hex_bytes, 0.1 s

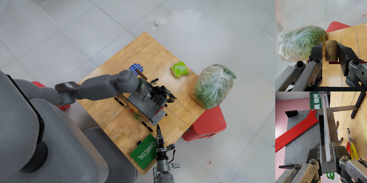R 121 1010 189, -9 2 100, 2 100 -2, 20. L 191 834 294, 81 59 -8, -52 65 -55, 23. Camera 1111, 0 93 38, 100 0 0

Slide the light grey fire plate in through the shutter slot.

81A7C27FA81C7B672DD2C800800800800800800BCB
